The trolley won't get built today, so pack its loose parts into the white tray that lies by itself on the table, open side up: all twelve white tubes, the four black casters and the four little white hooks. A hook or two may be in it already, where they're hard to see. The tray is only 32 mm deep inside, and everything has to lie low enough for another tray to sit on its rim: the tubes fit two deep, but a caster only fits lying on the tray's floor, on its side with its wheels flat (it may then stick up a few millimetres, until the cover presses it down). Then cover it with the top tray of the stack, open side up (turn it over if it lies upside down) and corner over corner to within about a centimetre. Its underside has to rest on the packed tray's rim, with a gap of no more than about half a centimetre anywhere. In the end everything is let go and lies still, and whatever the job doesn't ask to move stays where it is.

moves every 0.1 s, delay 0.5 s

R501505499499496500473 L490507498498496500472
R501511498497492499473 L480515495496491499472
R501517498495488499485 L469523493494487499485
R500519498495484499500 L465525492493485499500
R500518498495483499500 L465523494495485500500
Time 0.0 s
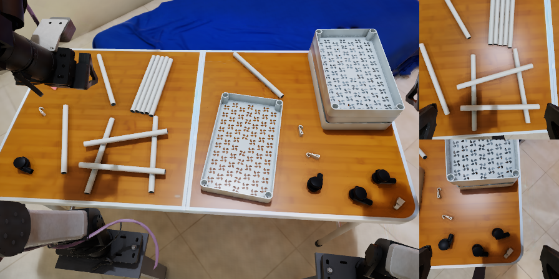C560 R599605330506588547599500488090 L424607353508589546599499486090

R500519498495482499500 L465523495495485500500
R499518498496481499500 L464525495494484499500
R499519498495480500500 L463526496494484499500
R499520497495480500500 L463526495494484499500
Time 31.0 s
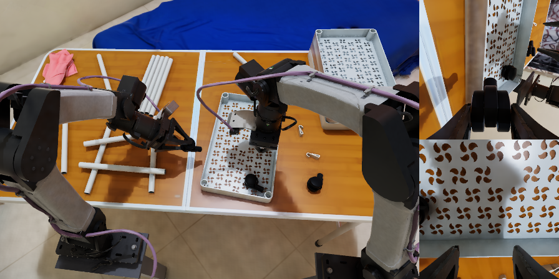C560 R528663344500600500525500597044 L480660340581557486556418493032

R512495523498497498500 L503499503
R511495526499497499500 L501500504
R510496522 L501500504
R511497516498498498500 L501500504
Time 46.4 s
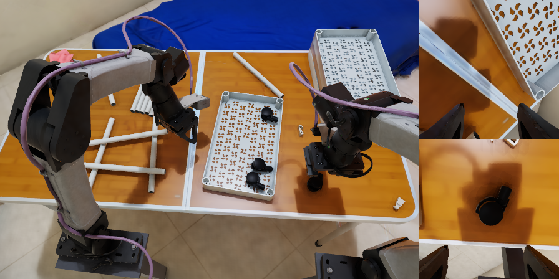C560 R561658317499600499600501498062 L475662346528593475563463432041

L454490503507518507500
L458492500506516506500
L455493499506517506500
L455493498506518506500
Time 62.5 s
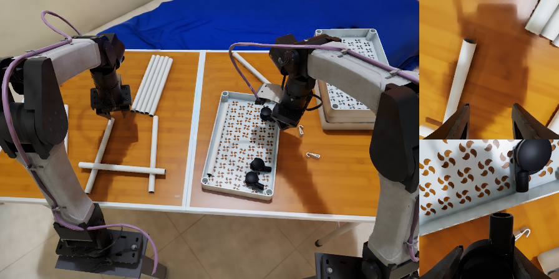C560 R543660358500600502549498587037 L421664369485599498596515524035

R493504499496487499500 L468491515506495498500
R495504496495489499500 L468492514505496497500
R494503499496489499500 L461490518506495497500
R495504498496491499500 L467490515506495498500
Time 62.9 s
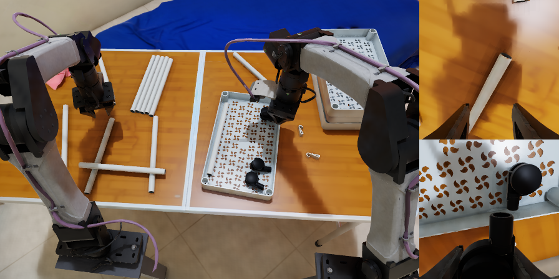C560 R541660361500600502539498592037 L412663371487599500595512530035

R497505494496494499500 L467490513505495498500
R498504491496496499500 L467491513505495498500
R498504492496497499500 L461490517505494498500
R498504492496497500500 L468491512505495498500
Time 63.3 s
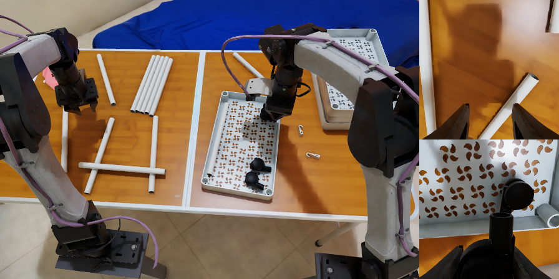C560 R539660365500600502529498596037 L400662374488599502592510537035

R498504492496498500500 L467490511505495498500
R499504494497498500500 L467490511504495497500
R499503495 L460490515505494497500
R499503496 L467491511505495498500
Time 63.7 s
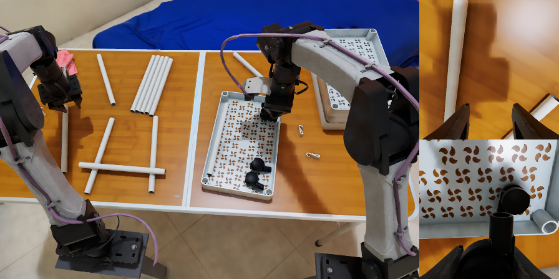C560 R538660365500600502524498597037 L389662376489599503590508543035

R499502497 L470491508504495498500
R500502498 L475491507503496497500
R500502498 L473491511504496498500
R500502498 L474492509504496498500
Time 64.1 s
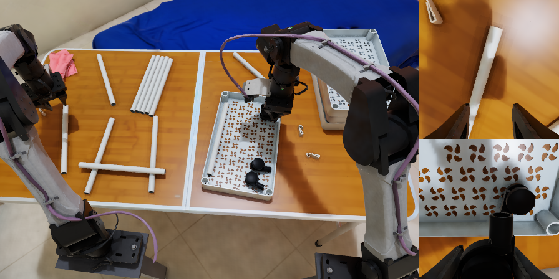C560 R538661364501600500522500597037 L375661380490599505586506550035

R500502498 L479492505503497498500
R500502498 L483492505503497498500
L487492505503498498500
L489492506503498498500
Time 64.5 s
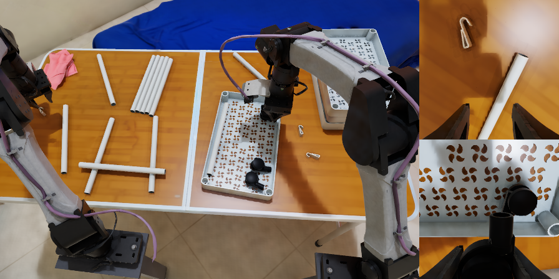C560 R538661364501600500522500598037 L366661383490599507583504555035

L489492505503498499500
L489492505504498499500
L490492504504498499500
L489492505504498499500
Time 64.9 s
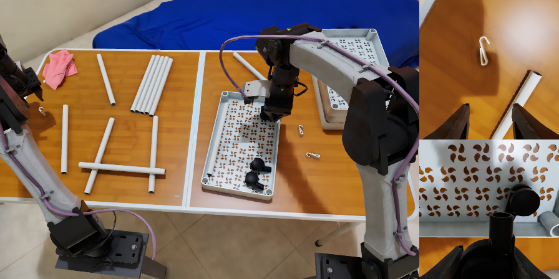C560 R538661364501600499522501598037 L360661383491599506582504558035

L492492505503499499500
L494492505503499499500
L497493504503500499500
L498492503503500499500
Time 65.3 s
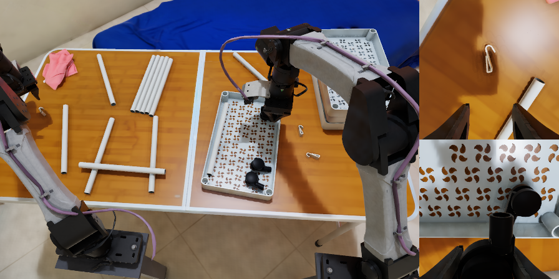C560 R538661363501600499522501598037 L357661384492599507581503559035

L498492503503500499500
L497493504503499499500
L497493504503499500500
L498496502
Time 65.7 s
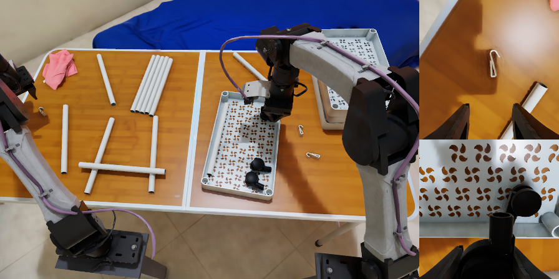C560 R538661363501600499522501598037 L355661384492599507580503560035

hold
hold
hold
R499513500 L498512503
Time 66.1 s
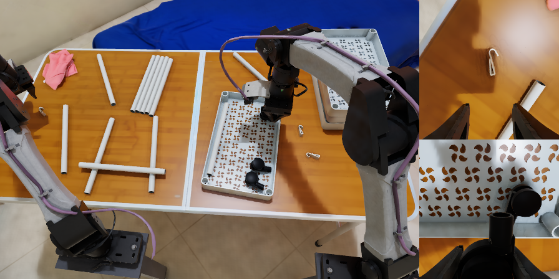C560 R538661363501600499522501598037 L355660385493599508580501560035

R497527500 L497523505
R496537500 L496537507500501500500
R494540503 L495547509
R493533505 L495544509
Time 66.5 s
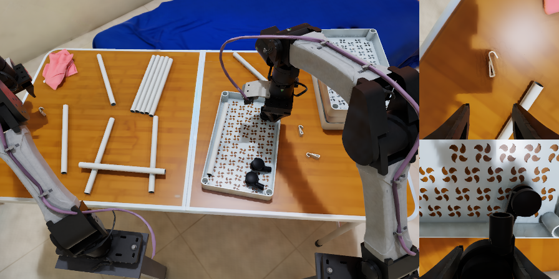C560 R538661363501600499522501598037 L355659385493599509580500560035

R493527506503500501500 L495537508
R494522507503500501500 L495530507
R495514506503501501500 L496526506
R496509504 L497526505
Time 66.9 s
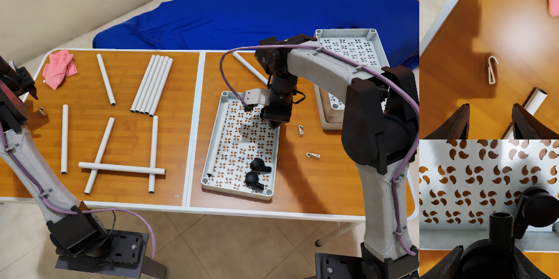C560 R538671362502600496522503598037 L354667386493599508580500560035

R497504502501501500514 L498522503
R497502502501500500507 L499517502
R497502501 L499512502
R498501500 L499510501
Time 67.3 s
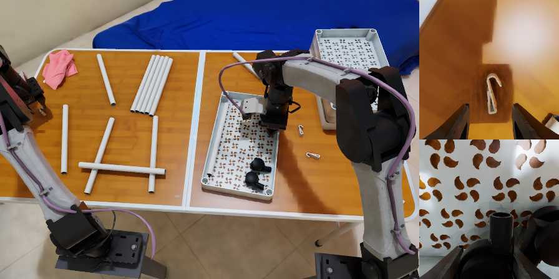C560 R537679362501600498521502598037 L354677388493599509580500560035

R499487500 L499510501
R500473500 L499510501
R505459498500504500500 L500510501500501500465
R509449495501507500500 L500510501500501500465
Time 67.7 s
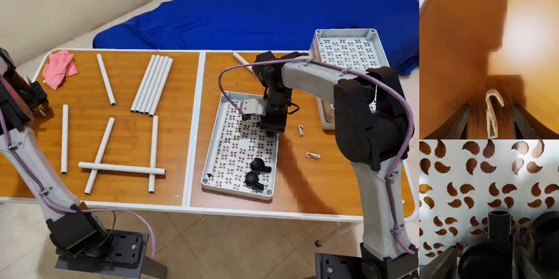C560 R537679363501600499522501598044 L353681388493599509580500560035

R512448492502509500500 L500510499499501500486
R520452487503515501500 L502518491495500499495
R500500500500500500500 L500500500500500500495
R500500500500500500500 L500500500500500500495
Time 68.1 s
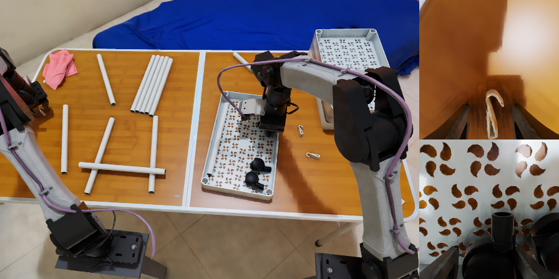C560 R537677363501600497522502597044 L353681389493599510580499560015

R498506503
R500496502
R500491503
R500491503
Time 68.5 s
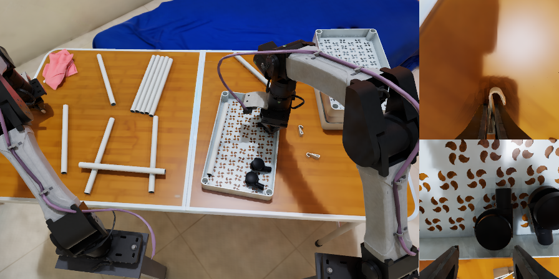C560 R538668360501600498530502595044 L353680391493599514580498559006

R500491503
R500491504
R500491503
R500491503
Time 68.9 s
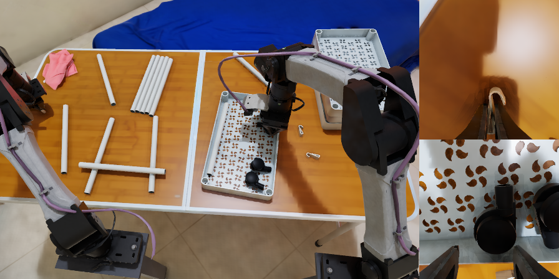C560 R538672360502600495530504595044 L353680391493599514580498559006

R501478503 L500487499
R501465502502500501500 L500473499
R508464496502506501500 L506460498500502500495
R516471487501512500500 L512449498500505501495
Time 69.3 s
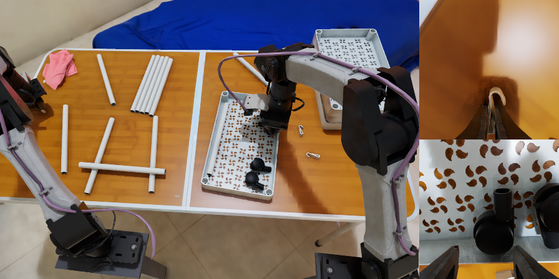C560 R538672360502600495530504595044 L353680391493599514580498559006

R522483480499516500500 L517445497501507501495
R526495478497519499500 L528447496502511502495
R527502479497521499500 L538449497504515503495
R524503482498521500500 L546457496505518503495
R523501483500521501500 L547465498506520503495
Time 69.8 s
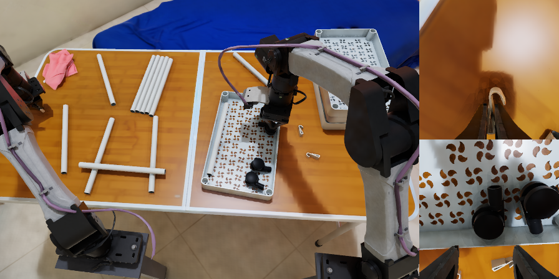C560 R538664361501600499530501595044 L353677390494599512581498559006

R522499486501521501500 L544471500506520503495
R521499486502521501500 L541472501507519503495
R521500487501521501500 L541472502508519503495
R521502486501521501500 L543471502508519502495
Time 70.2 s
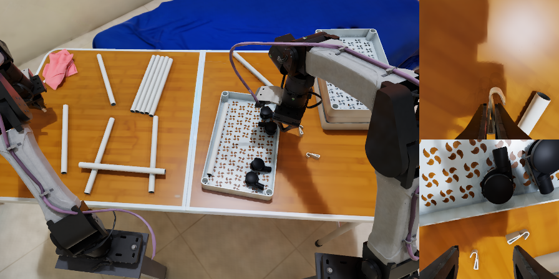C560 R545661354501600497545502589044 L361671386497600508586499551006

R522502486501522501500 L543471502508519502495
R522502485501522501500 L544472502508519502495
R521501485501522501500 L545474500508520501495
R521501486501521501500 L544474499507519501495
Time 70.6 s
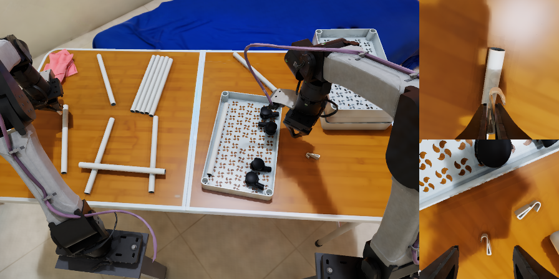C560 R553660348501600497562502578044 L378670381499600507595499531006

R521502485501521501500 L544475499507519500495
R521503484501521501500 L545475498507519500495
R521503484500521501500 L546476497507519500495
R521502485500521501500 L546477497507519500495
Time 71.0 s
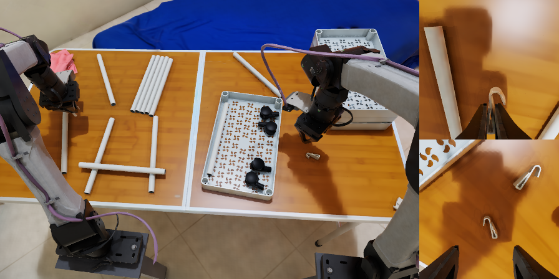C560 R560660344500600497575502566044 L390669379500600508599498515006

R522502485500521501500 L546477497507519500495
R521503484500521500500 L545478497506518499495
R521503483500520500491 L546479496506518499495
R521503484500520500491 L547479496506518499495
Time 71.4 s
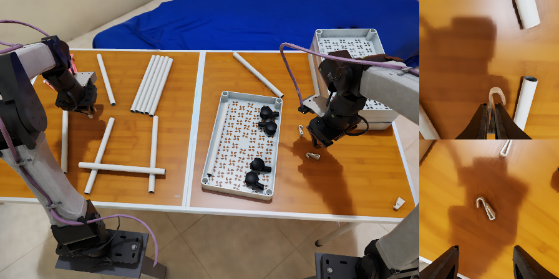C560 R566659339499600498586502551044 L404668375502600508600498495006

R522503484500520500495 L547479494506518499495
R522503483500521500500 L547479495506518498495
R522504483500521500500 L546479494505518498495
R521504483500520500500 L546480494505517498495
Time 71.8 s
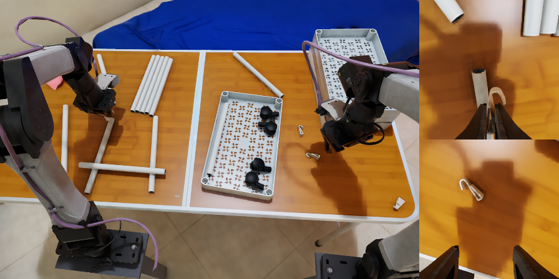C560 R574659333498600499595502531040 L420667372504600508596498473006

R521504483500520500500 L547481493505518498495
R521504483500520500500 L547481491504518498495
R521504483500520500500 L546480491504518497495
R521504483499520500500 L547480492504517497495
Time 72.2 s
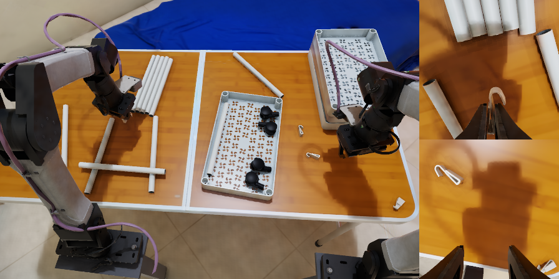C560 R581658328498600499599502512036 L434667369506600507589498455006

R521504483499520501500 L547480491504517497495
R521504482499520501500 L548479492504517497495
R520505480499520501500 L548479494504518497495
R519504480499519500500 L549480495504518497495
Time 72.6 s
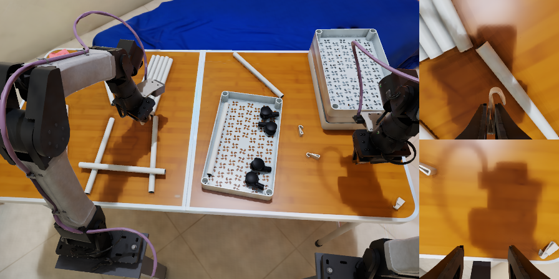C560 R587658323498600500600502495036 L446667366507600506580498441006

R519504480498519500500 L548483494502517497495
R519504481498519501500 L547487491501518498495
R520505479498520501500 L547487491500518498495
R519506478498519501500 L547486490501518497495
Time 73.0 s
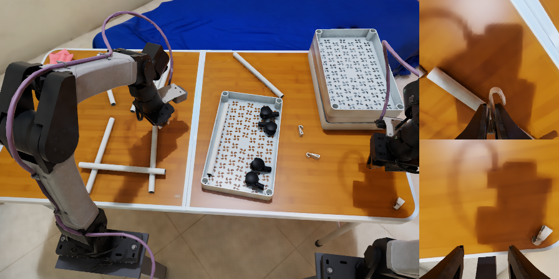C560 R595658319498600501597502476036 L460666362508600505568499427006

R518505479498519501500 L548485490501518497495
R517504480498518501500 L548485489500518497495
R517505481498518501500 L548485490500518498495
R513505482498515501500 L548485489500518498495
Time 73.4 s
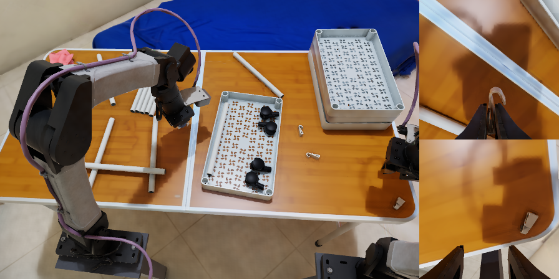C560 R602658314499600502591502458036 L474665360510599505553500415006

R510505485498513502500 L547486487500518498495
R507505487498511502500 L545486486499518498495
R504505490498508502500 L545486485499518498495
R500505492498505501500 L545486485499518498495
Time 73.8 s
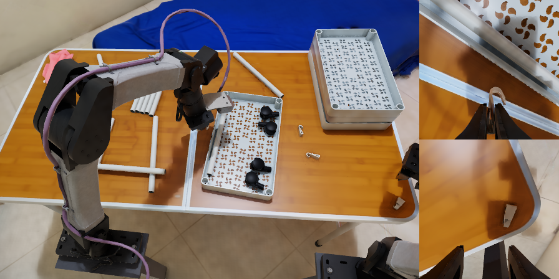C560 R609658308499600503580502440036 L490665356511599503533499406006

R498505494498503501500 L545485484499519499495
R498505495498503501500 L543485484499518499495
R498505495498503501500 L538486485498516499495
R498505495498502501500 L530486485498514499495
